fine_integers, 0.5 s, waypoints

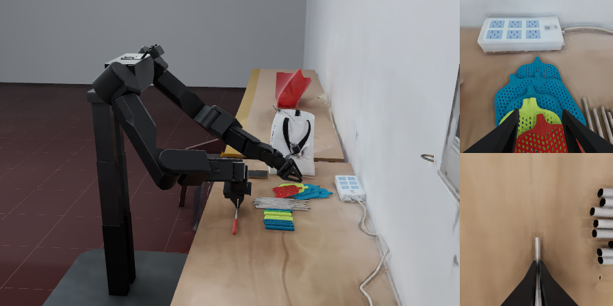R 424 -143 17, -1 28 -96, 100 3 0, 4. L 659 29 68, 81 -2 -59, -2 -100 0, 48. Camera 573 -1763 821, -10 93 -34, 99 11 0
42449,-14350,1694,-20343,-20940,-2894,380,65928,2906,6844,27875,-308,14196,4752

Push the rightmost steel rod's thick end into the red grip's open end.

42331,-14854,1434,-20432,-20904,-2825,0,65930,2908,6847,27874,-307,14198,4788
